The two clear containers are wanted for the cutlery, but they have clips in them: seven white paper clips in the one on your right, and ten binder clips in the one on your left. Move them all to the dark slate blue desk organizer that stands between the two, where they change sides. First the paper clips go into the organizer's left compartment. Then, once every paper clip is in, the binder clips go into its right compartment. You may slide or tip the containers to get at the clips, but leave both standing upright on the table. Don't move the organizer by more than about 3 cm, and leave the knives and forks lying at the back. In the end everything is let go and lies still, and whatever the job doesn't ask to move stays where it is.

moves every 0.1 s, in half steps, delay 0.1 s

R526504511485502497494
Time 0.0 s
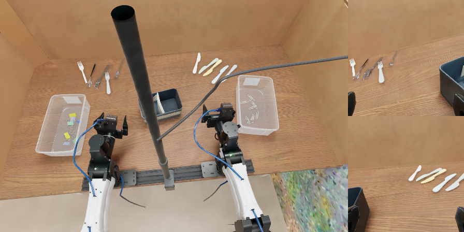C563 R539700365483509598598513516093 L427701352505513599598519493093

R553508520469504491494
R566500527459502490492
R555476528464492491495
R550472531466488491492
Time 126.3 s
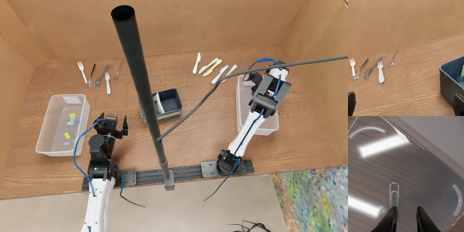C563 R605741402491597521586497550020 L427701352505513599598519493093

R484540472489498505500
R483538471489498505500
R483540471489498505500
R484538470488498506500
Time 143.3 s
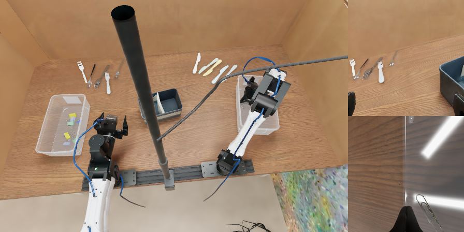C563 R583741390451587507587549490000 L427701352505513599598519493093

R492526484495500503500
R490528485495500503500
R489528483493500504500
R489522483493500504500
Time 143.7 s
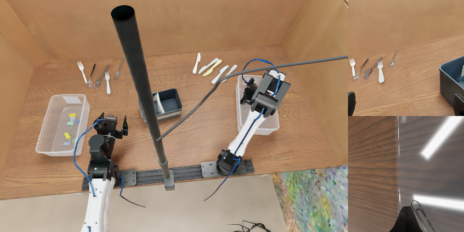C563 R583743390452587508587549490000 L427701352505513599598519493093

R490516485495500503500
R492512484
R492512484
R492512484
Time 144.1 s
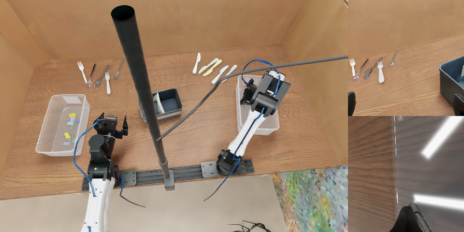C563 R583745389451587507586550490000 L427701352505513599598519493093

R492512484
R492512484494498501500
R492512484493498499500
R493510486493498499500
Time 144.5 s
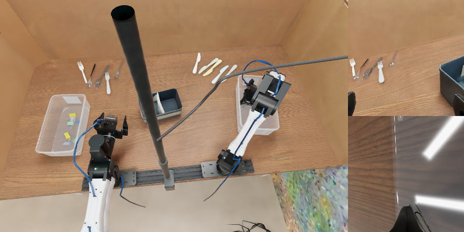C563 R583745389450586508586551489000 L427701352505513599598519493093

R493510486493498499500
R497510486494498496500
R501510484493498495500
R508510485492498493500
R512510485493498490500
R526510485492498484500
R540510482491498478500
R553510482490498471500
R568510479489498465500
R581510479489498461500
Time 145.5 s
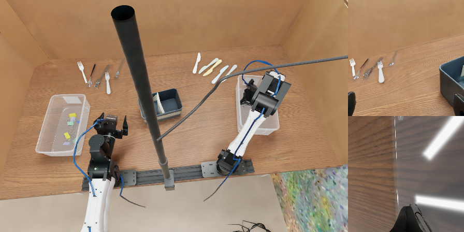C563 R583745389450586508586550489000 L427701352505513599598519493093

R592510477489500456500
R578492480490500463500
R561474482490500471500
R550460483489494461514
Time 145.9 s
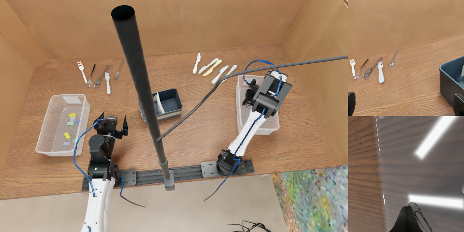C563 R587745388457590507590543489000 L427701352505513599598519493093

R545446488494488449509
R538442494498484438513
R525444496498482438506
R514454497499484449508
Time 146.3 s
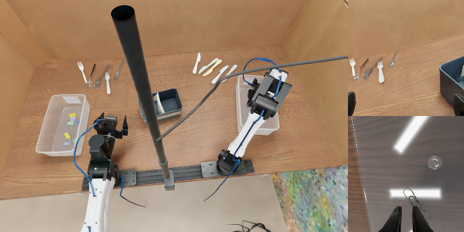C563 R594741385478598500597522493014 L427701352505513599598519493093

R515462494499488458505
R515468494501496470500
R512468501503498480500
R508468507504500487500
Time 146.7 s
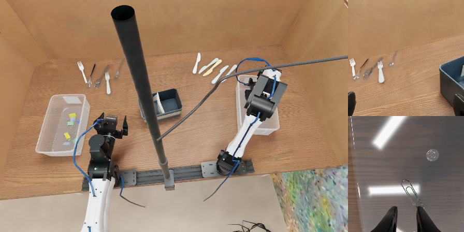C563 R594740383494600497600506500020 L427701352505513599598519493093

R505468509506500490500
R504468512507500492500
R501468511507500492500
R501472511506500495500
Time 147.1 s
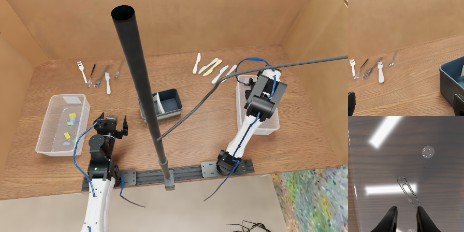C563 R595738383497600497600503501020 L427701352505513599598519493093

R501484506
R502494504
hold
hold
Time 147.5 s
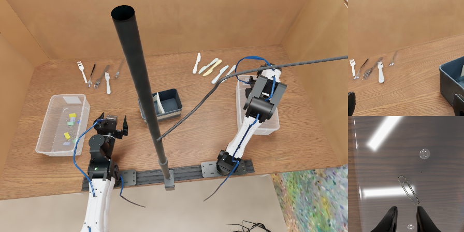C563 R595736384499600499600501501020 L427701352505513599598519493093

hold
R502498504
R502498504
R502498504
R502498504
R502498504
R502498504
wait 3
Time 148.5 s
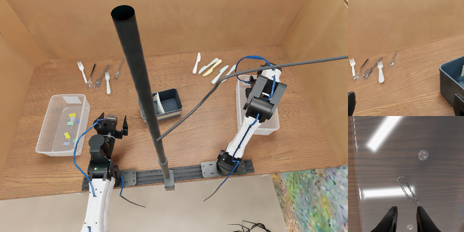C563 R595736385499600500600501501020 L427701352505513599598519493093

hold
R501510497503484501500
R504518494504468500500
R503528489505454502500
R497536477502446504500
R495544473497458504500
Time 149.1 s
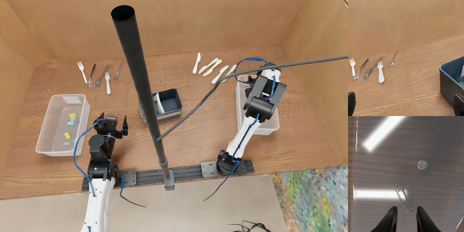C563 R596737387501600503599499515020 L427701352505513599598519493093

R496550475497472504500
R494550476496486506500
R493552474495494507500
R493544472493496508500
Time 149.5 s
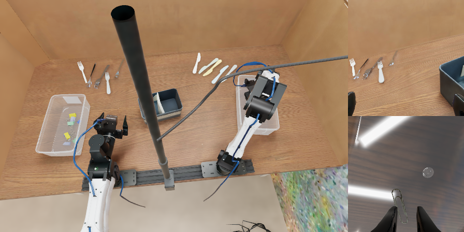C563 R597741387502600506596496529020 L427701352505513599598519493093

R490540471491498509500
R490538471491500509500
R491538473491500509500
R491538473491500509500
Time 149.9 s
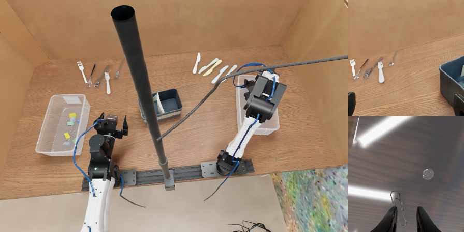C563 R597742387502600507595496530020 L427701352505513599598519493093

R491536473491500509500
R493530477492500506495
R495518487496500505495
R497508495498500501492
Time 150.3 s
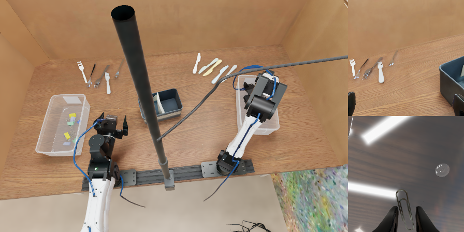C563 R596745384499600504595500530019 L427701352505513599598519493093

R500508496498500501493
R502508495497500499494
R501508493497500499495
R501508493497500499495
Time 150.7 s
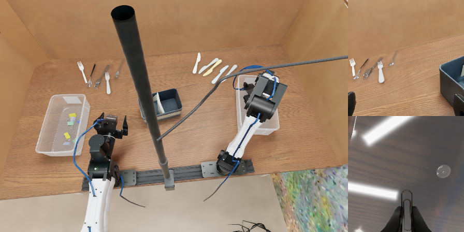C563 R596745384498600504595500530010 L427701352505513599598519493093

R501508493496500500495
R501508493496500500495
R501496493497502499506
R501484493
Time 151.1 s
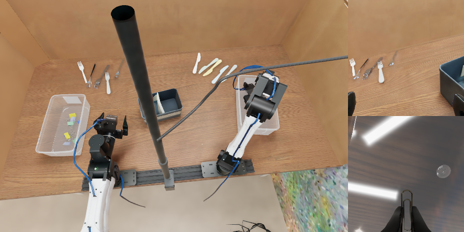C563 R596745384498600504595500530009 L427701352505513599598519493093

R502440495
R503396496
R513356516509500495500
R523326536524500490500
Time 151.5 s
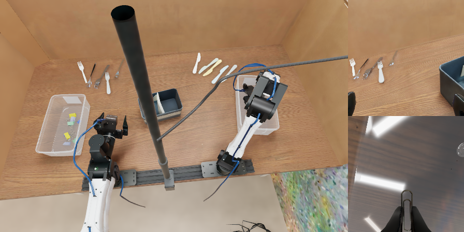C563 R593741379493600495595508530009 L427701352505513599598519493093

R523364536526500489500
R515398528520500492500
R506424517513500495500
R506438515512500496500
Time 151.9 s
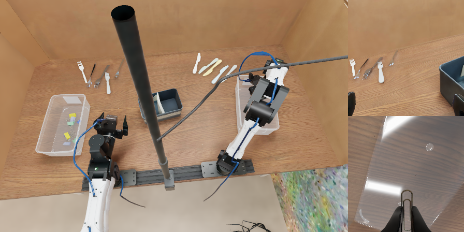C563 R595724382495600501595504530009 L427701352505513599598519493093

R507448519512500494500
R508454516512500494500
R507456514512500494500
R507456514512500494500
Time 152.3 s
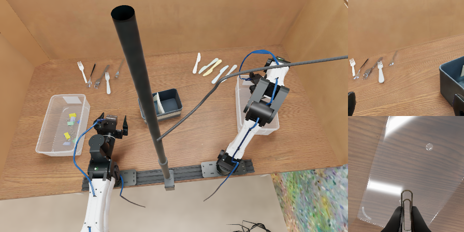C563 R595723382495600501595504530009 L427701352505513599598519493093

R507456514511500495500
R505460511511500495500
R505474509507500496500
R502490504
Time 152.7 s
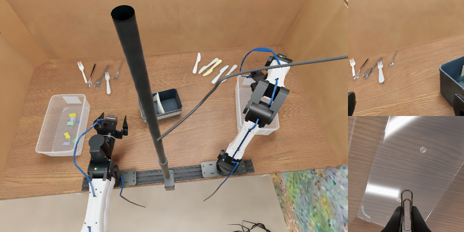C563 R596718384497600505595501530009 L427701352505513599598519493093

hold
R499504498
R499504498
R499504498
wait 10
R485480497
R471456492
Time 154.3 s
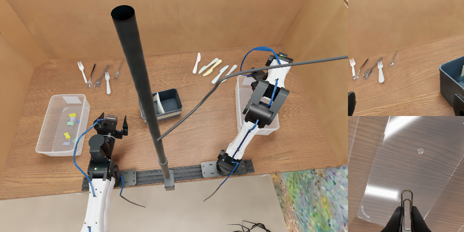C563 R596717384498600507595500530009 L427701352505513599598519493093

R449450493
R434448498509500495500
R413462493509502495500
R403486478
